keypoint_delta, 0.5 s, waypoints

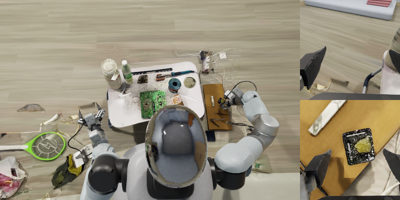R 521 1470 495, -24 94 25, 72 0 70, 78. L -348 1075 344, -42 26 87, 90 0 43, 92. Camera 1513, -1 94 33, 100 1 0

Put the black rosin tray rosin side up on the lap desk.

R500509504501501500501500499 L500500500500501500499500500
